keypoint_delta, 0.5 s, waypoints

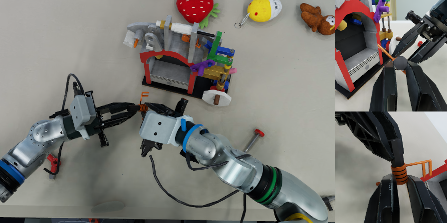R -43 556 220, -71 39 59, 36 -52 78, 16. L -78 544 216, 94 4 33, 33 6 -94, 12. Camera 663, 0 93 36, 100 0 0

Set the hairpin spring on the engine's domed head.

R500500500494507489505492512 L501499500496499508505501486
